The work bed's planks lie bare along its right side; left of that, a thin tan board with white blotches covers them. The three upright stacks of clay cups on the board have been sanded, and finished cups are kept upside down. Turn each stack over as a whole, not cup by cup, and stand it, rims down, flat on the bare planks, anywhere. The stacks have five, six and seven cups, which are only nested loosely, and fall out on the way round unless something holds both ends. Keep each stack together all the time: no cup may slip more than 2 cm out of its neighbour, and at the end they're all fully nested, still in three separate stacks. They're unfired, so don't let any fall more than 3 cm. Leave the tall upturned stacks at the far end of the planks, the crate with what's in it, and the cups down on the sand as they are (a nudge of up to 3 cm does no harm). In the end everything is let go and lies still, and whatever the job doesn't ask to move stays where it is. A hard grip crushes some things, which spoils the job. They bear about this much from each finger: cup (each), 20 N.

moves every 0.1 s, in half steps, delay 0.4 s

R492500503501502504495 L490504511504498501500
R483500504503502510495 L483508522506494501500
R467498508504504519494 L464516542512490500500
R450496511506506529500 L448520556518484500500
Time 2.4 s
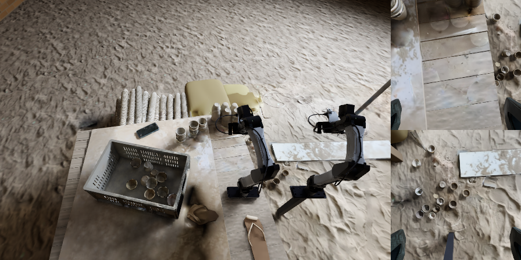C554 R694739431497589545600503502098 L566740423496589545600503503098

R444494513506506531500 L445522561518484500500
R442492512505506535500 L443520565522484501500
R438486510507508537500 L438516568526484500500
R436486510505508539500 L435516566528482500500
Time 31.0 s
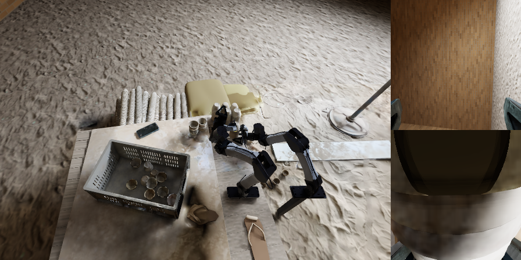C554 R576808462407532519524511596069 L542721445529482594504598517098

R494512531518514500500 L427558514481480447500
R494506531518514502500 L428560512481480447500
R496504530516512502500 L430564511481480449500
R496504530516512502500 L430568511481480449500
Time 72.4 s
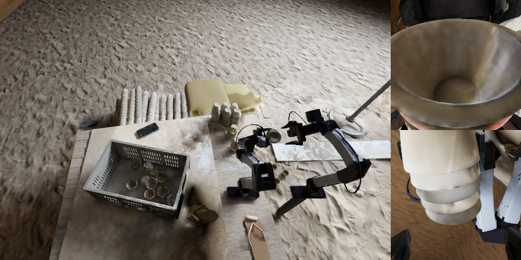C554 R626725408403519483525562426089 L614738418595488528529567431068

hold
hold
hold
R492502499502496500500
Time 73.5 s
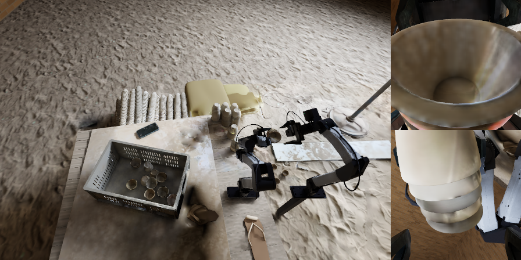C554 R623726409404519479528560425089 L614738418595488529529567431068

R486502484502490502495
R492498485500492502495
R496498487500494502494
R497498490500496502494
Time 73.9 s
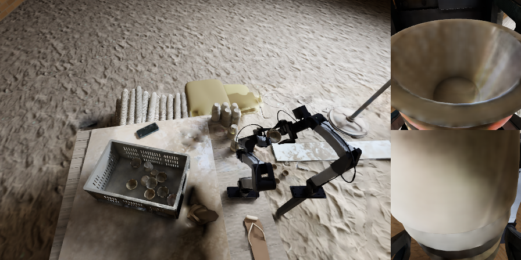C554 R615727409407520468538560430089 L614738418595488529529567431068

R495500489500496502494
R495500489500496500494
R497502492500496500494
R499500494500498500494
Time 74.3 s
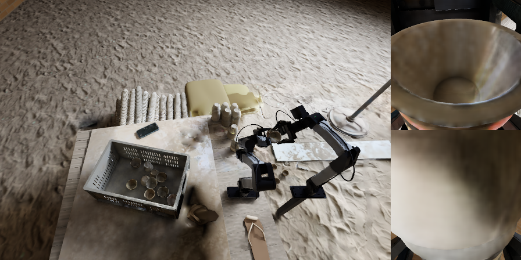C554 R614727408408520466539561431082 L614738418595488529529567432068

R500500498500500500494
R500500500500500500494
hold
hold
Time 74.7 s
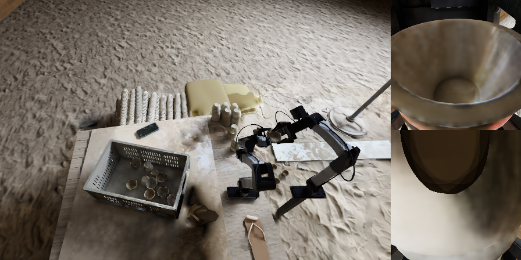C554 R613727407409519464540561432073 L614738418595488529529567431068

hold
hold
R500500500504500501500 L500498500506500503500
R500500500510498503500 L498494502510498503500
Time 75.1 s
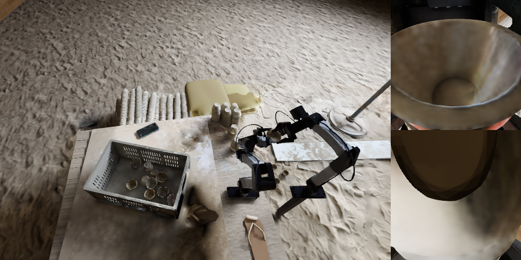C554 R613727407409519464540561432069 L614738418595488528529567431068

R500498498523498507495 L497486506523498507500
R500496498537496509507 L494478511537496511500
R502494498547494512500 L494468515549494513500
R504494499557494514500 L494462517556492516500
R504494501563494514500 L494458517560492516500
R504494503565496513500 L492458517560492516500
R501496504565496513500 L492458517560492516500
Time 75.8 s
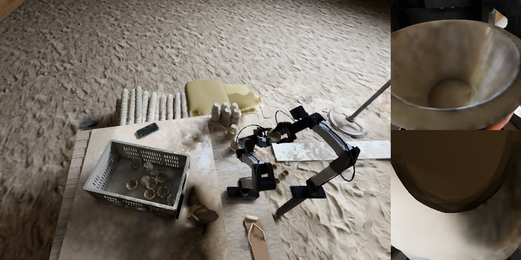C554 R613726407409519464539567437068 L614737419595488528528573437068

R501498508567496513500 L492460517560490516500
R501500510567494513500 L492460515562490516500
R500502512569494513500 L492460515563490514500
R500502516569494513500 L492460515561490514500
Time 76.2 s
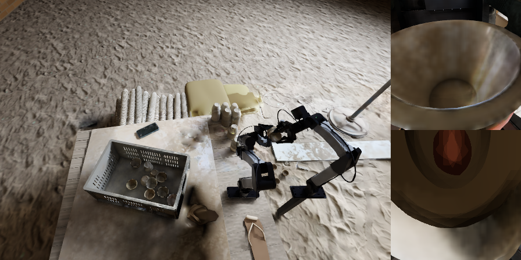C554 R614725406409520465535583456068 L614732420595487528524588458068

R500500518571496514500 L494460513563490514500
R499498520571496514500 L492458513563490514500
R499498522571496514500 L494458511563488514500
R499498526571496514500 L492460511563488514500
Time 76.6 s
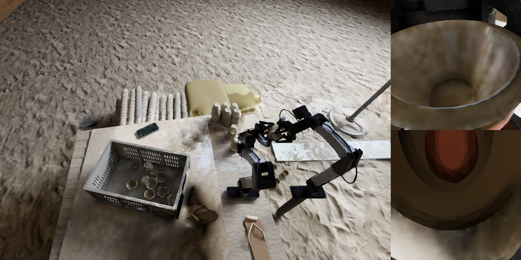C554 R614724406408522467530593480068 L613728422595487528518597484068

R499498526571496514500 L494462511561488514500
R500494528573496516500 L495458509561488514500
R500492530573496516500 L495460509561488514500
R500492532573494516500 L495460507561488512500
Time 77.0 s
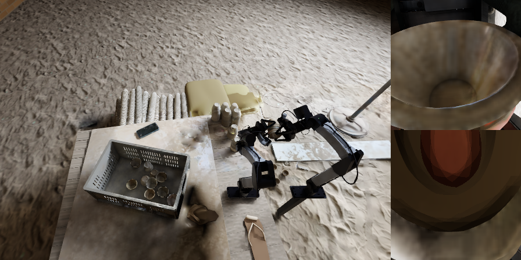C554 R614724407408525469524597506068 L612723423595485528512599511068

R498490532573494516500 L495462507559488512500
R498486532573494516500 L497462506559488512500
R497484534573494516500 L497460506561488512500
R497482534572492518500 L497462506561488512500
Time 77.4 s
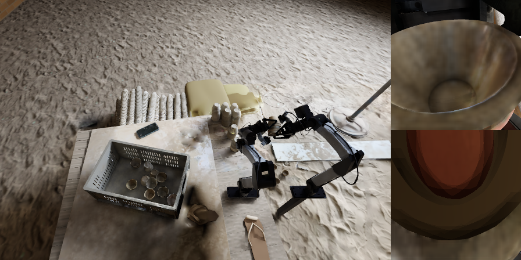C554 R614723408408527472517593532068 L612718423595484528504592538068

R497478534572492518500 L497460504561488512500
R497476534570492518500 L497462504561488512500
R497474536571492516500 L497462506559488512500
R497472536571492516500 L497464506559486510500
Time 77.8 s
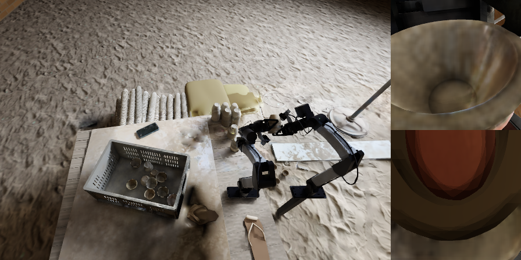C554 R613723410407528474509582556068 L611714423594482528497579561068

R495472538571492516500 L497466506557486510500
R495472536571490516500 L497470506557486510500
R497468536571490516500 L497468504555486509500
R497466534568490517500 L498468502555486509500
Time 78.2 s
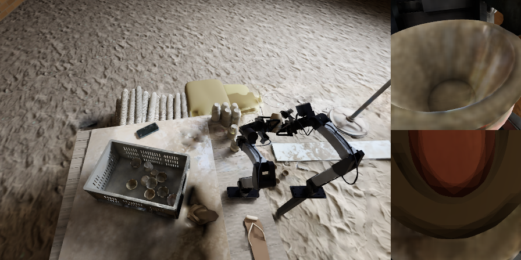C554 R613721412407528477500564577068 L611709422594481527489558581068

R498466532567490515500 L500470500553486509500
R499468526557492514500 L500474502543488508500
R499468522547494512500 L500478502534490505500
R500472516533496510500 L499484504520494503500
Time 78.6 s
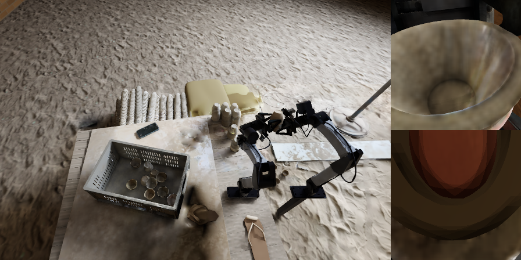C554 R613720415407529479493542591068 L611705421594478527481534592068

R500476514525498507500 L499488506512496500500
R500476512519500507500 L499490508506498499500
R501478510515500506500 L499492508
R501478508513502506500 L499492508
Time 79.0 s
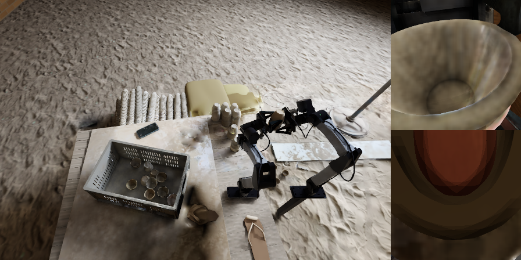C554 R613718417406529480487522597068 L611703420593476527476513596068

R501478510511502506500 L499494510
R501482508509502505500 L499496510
R501484506508502503500 L499500510
R501490504 L499504510
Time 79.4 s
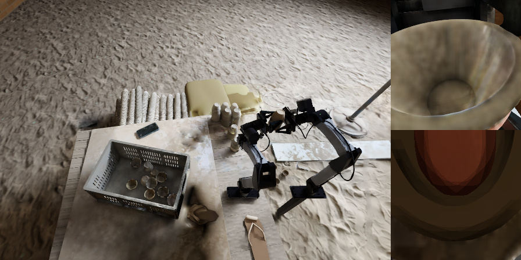C554 R613718417406529481485517597068 L611702419593475526475509596068

R502492502 L499504508
R500494500 L499506506
R500494498 L499506506
R498494498 L499506504
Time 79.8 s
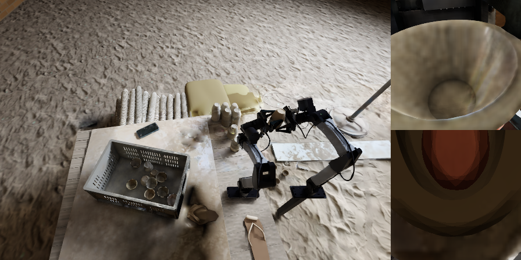C554 R613716418406528482486513598068 L612701420593474526475507597068

R501494496 L499506504
R501494496 L500506502
R501494496 L500506502
R499494496 L500504502
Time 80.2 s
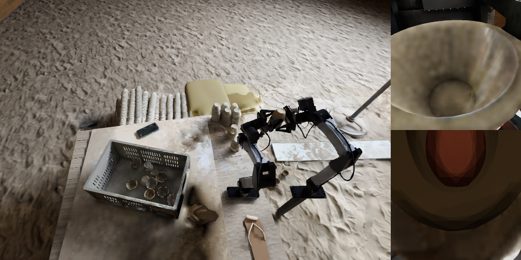C554 R613716419406529483487512598068 L611700420593474526475508596068

R501494496 L500504502
R501494496 L500506502
R499496496 L500506502
R501496496 L500504500
R501496496 L500504500
R499496496 L500504500
R501496496 L500504500
R501496496 L500504500
R500496498 L500504500498500502530
R500496498 L500504500498500502530
L500500498500500500517
R500510502 L501496496
R500514502 L501494496
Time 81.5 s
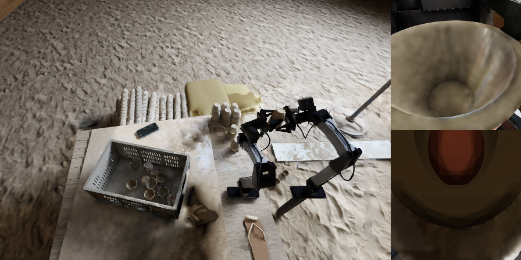C554 R613716419406529483486512598068 L611701421593474527475509596075

R502514502 L499494496
R502514502 L489494494504492499500
R500514502 L477492493504488499500
R502518502 L455488492499476494500
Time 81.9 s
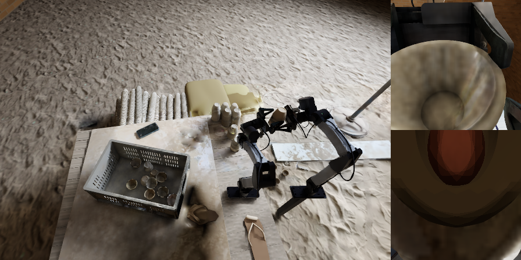C554 R613714418405526482484510598068 L612702421593476526475511596097

R502522502 L435484489495468489500
R504532503500506498500 L427482490486466482500
R506540503504508499500 L426478494481466473500
R504556503506514501500 L431478501476470467500
R501562506510516501500 L433478503475472460500
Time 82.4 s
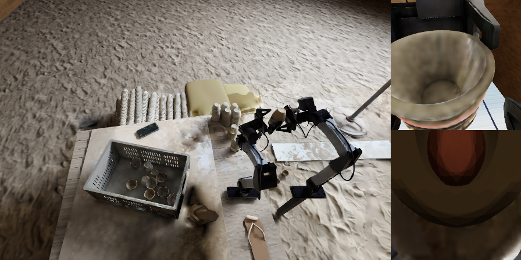C554 R613715418405527482485512598068 L607702421591476534468510594097

R499540510512514502500 L455480506480482467500
R488536515514514504500 L459484507482486467500
R482544516516516504500 L458484509482486465500
R479558507514516504500 L453486508482484465500
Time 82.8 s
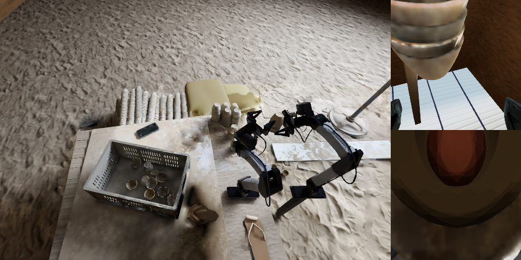C554 R614726417406528483488516598068 L596700419581472552452520585097

R471560508516518502500 L453484504483484463500
R464554513518520504500 L453484504485484464500
R462550515520522505500 L453486504485486464500
R459546519519524507500 L453486506485486462500
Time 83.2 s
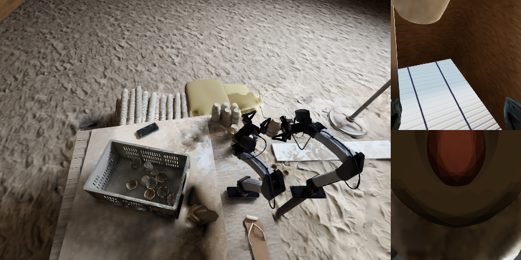C554 R613737417405529489494516599068 L590699420572467561448533579097

R457542522521524507500 L453488506487486462500
R455538522521526509500 L455488504487488462500
R450538524521526509500 L463490503490490468500
R448546525519526509500 L469490502492492473500
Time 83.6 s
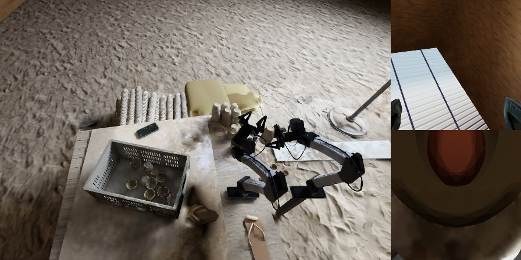C554 R609752414405532494499516599068 L584698420562462569447546572097

R448548529519528509500 L476492501495494477500
R450550530517528508500 L482492500496494483500
R450546530519528511500 L486494500498496488500
R449540532521528511500 L490494499499496492500
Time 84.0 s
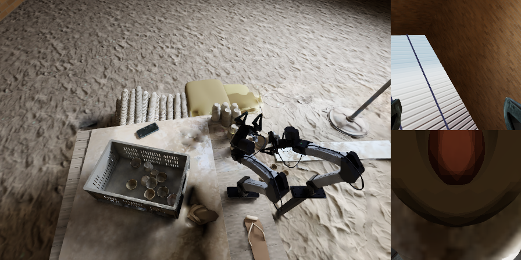C554 R603763411405533501506513599068 L578698421552459575451557566097

R449538532521530511500 L492492497501498492500
R452538530521530511500 L494492497501498494500
R454536530520530513500 L494492497501498494500
R458538531519528511500 L496494497
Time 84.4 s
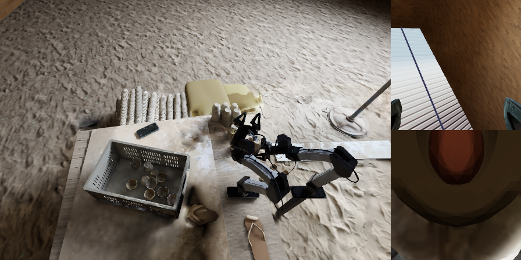C554 R596778410407536508512511599068 L577698421549458576453561564097

R460540531517526510500 L496494497
R464536529515522508500 L498496498
R468534528515518510500
R470524528515516510500
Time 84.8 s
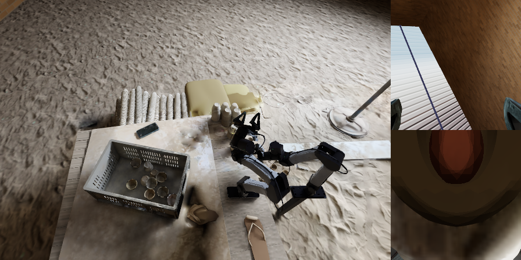C554 R590792409409539515519508598068 L576697421548457577453562563097

R470510530515514512500
R470498528514512514500
R470488528516512516500
R472484527514512516500
